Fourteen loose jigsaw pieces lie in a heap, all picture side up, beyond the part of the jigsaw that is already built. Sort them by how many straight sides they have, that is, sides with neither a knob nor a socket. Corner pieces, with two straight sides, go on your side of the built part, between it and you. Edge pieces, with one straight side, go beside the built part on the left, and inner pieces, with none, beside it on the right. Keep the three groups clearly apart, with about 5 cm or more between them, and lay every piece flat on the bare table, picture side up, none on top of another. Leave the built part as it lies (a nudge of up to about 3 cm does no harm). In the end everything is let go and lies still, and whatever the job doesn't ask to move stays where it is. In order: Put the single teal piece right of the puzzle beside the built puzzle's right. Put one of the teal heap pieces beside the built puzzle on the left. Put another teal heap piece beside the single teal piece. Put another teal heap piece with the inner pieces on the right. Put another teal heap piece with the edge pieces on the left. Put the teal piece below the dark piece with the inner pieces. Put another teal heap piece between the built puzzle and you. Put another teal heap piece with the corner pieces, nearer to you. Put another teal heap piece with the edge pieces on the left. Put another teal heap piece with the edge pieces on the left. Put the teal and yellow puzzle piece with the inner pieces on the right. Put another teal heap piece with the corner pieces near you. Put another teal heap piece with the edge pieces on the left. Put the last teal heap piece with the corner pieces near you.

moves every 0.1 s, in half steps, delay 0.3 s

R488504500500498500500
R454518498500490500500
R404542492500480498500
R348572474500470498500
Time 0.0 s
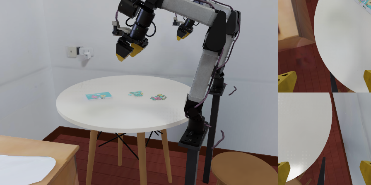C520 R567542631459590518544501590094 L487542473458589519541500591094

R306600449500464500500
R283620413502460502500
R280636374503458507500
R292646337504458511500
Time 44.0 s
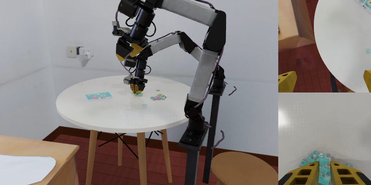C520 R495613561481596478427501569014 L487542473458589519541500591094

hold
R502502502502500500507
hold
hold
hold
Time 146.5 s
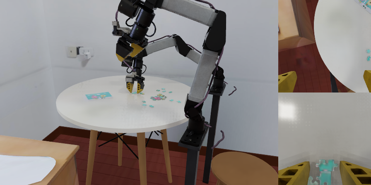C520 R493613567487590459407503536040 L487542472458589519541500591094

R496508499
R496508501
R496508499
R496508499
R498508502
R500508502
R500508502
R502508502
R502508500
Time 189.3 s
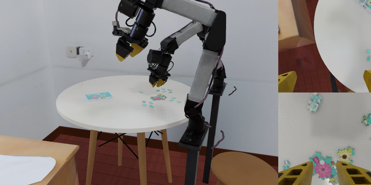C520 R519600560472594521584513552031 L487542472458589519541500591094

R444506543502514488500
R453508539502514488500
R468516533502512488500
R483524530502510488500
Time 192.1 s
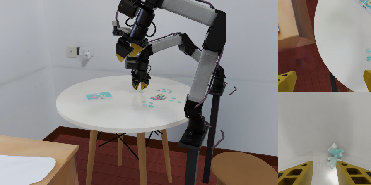C520 R500609574486595528593502538031 L487542472458589519541500591094

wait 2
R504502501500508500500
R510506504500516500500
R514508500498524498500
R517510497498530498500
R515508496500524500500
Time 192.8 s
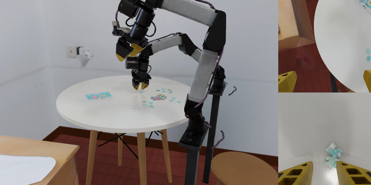C520 R500610574487595528593501537031 L487542472458589519541500591094

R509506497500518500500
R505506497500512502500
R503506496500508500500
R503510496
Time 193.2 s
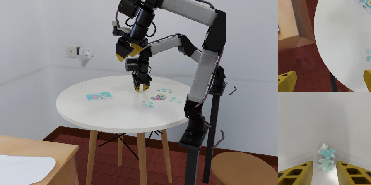C520 R503612575492595529596499528031 L487542472458589519541500591094

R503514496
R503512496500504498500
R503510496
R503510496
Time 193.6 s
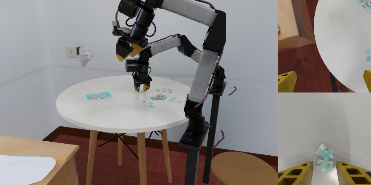C520 R503613575493595530597499526031 L487542472458589519541500591094

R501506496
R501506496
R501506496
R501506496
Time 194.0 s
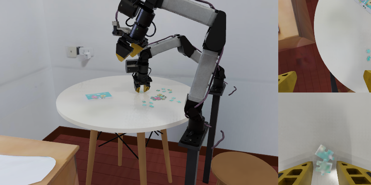C520 R503614575494595530597498525031 L487542472458589519541500591094

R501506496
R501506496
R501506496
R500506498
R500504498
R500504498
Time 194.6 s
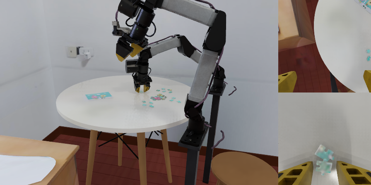C520 R503614575494595530597498524031 L487542472458589519541500591094

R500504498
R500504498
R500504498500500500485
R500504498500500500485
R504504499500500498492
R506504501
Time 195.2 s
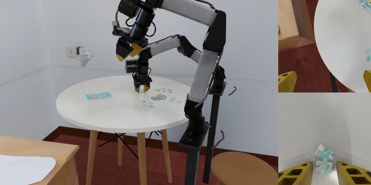C520 R503614574493595530597499524025 L487542472458589519541500591094

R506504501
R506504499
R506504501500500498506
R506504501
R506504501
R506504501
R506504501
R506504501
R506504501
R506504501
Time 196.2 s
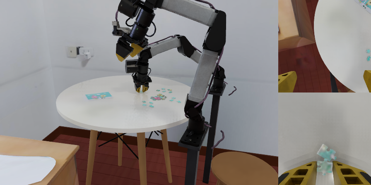C520 R503614574493595531597500524020 L487542472458589519541500591094

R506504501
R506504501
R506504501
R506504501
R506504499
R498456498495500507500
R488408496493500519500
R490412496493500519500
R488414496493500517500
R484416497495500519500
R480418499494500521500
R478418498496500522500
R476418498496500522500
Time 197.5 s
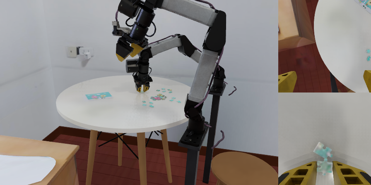C520 R504613574495595530597498524020 L487542472458589519541500591094

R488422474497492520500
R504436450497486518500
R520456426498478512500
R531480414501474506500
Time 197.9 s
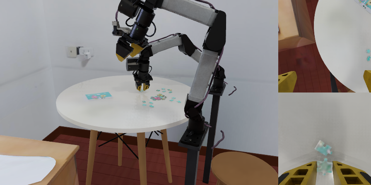C520 R504610574492595529597501524020 L487542472458589519541500591094

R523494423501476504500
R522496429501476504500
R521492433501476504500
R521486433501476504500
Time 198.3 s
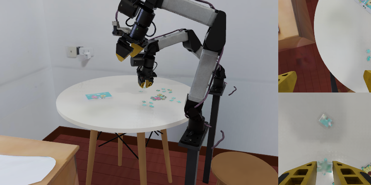C520 R509604560485595526593505535020 L487542472458589519541500591094

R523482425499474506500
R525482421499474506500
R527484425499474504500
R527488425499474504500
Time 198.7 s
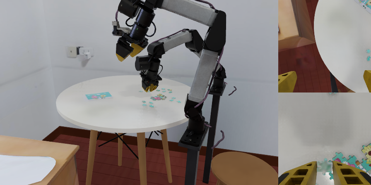C520 R514605548484595525589503546020 L487542472458589519541500591094

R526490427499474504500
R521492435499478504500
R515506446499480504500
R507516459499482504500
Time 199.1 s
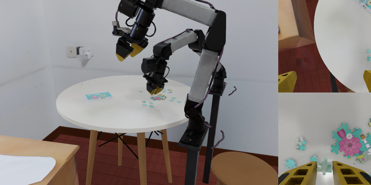C520 R520604536481595523582503557020 L487542472458589519541500591094

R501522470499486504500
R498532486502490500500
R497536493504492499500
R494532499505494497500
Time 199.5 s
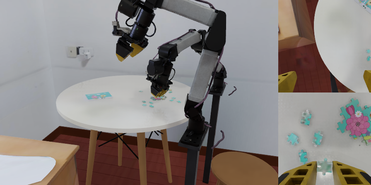C520 R523605528478595521577504564020 L487542472458589519541500591094

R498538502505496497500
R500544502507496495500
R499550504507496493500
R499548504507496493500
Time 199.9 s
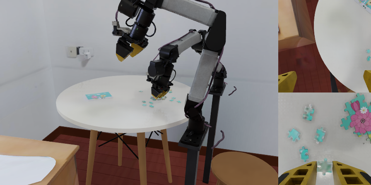C520 R523605527477595520575504566020 L487542472458589519541500591094

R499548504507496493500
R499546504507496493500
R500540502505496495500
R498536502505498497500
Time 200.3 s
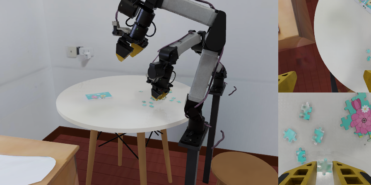C520 R524608527479595521575502566020 L487542472458589519541500591094

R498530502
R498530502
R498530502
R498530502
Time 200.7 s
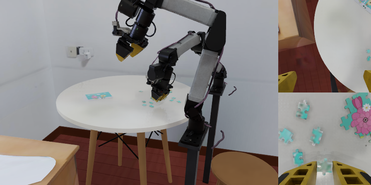C520 R524609527480595522575501566020 L487542472458589519541500591094

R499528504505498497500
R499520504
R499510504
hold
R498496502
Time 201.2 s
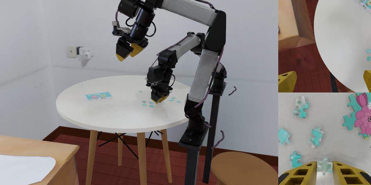C520 R524613527481595523575500566020 L487542472458589519541500591094

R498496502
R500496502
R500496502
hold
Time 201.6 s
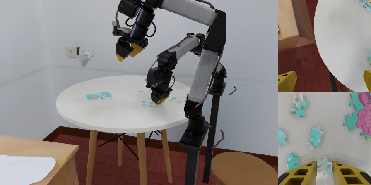C520 R524614527481595523575499567020 L487542472458589519541500591094

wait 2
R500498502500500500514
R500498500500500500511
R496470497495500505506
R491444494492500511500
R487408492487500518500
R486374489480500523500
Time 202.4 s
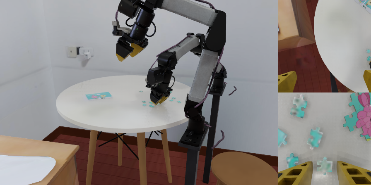C520 R524614528481595524574499567032 L487542472458589519541500591094

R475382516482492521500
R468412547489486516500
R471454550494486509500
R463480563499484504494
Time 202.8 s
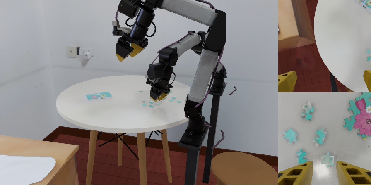C520 R523606527476595520574505567031 L487542472458589519541500591094

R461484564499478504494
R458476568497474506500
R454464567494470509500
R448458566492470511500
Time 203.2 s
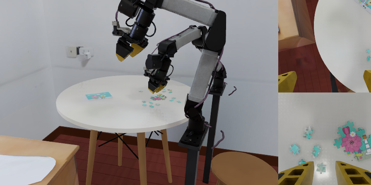C520 R519602539475595520570504571026 L487542472458589519541500591094

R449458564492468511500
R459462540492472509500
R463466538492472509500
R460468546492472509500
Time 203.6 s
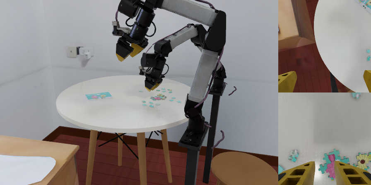C520 R513602553474595519562501579026 L487542472458589519541500591094

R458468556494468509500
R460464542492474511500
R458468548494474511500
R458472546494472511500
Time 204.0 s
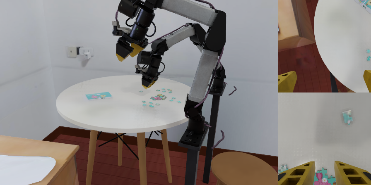C520 R509603563474595517552499585026 L487542472458589519541500591094

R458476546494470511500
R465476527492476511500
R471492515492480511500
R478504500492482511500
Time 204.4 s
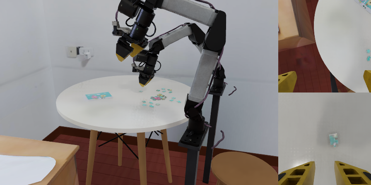C520 R505603572473595516545498589026 L487542472458589519541500591094

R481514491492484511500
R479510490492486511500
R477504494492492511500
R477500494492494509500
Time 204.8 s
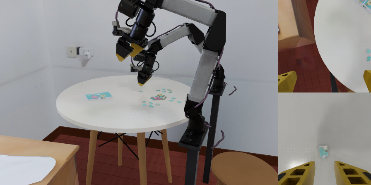C520 R504606578472595514537497593026 L487542472458589519541500591094

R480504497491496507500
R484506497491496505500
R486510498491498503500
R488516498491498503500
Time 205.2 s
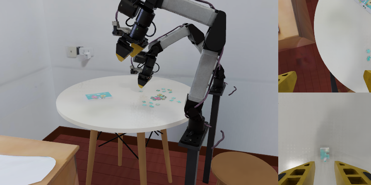C520 R503607578470595514534497594026 L487542472458589519541500591094

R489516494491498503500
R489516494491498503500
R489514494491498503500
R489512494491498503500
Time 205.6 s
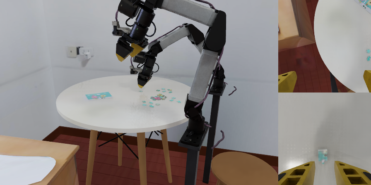C520 R503608579471595513534497594026 L487542472458589519541500591094

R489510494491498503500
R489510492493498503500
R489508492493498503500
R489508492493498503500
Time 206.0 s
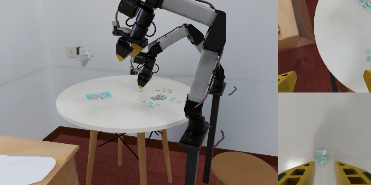C520 R503609579471595513534497594026 L487542472458589519541500591094

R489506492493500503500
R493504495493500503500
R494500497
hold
